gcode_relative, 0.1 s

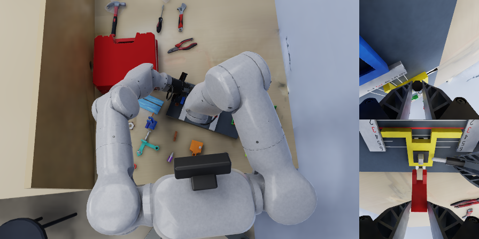R 441 -124 117, 60 -28 -75, 43 90 0, 19. L 458 -68 50, -12 -78 -61, 77 -46 44, 11. Camera 22 50 1057, 30 -3 -95, -10 -99 0

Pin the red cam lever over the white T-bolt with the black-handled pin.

T1 G91 G1 X-0.1 Y0.2 Z-0.6 A0.0 B0.0 C0.0 S0.0
T2 G91 G1 X0.0 Y0.0 Z0.0 A0.0 B0.0 C0.0 S0.0
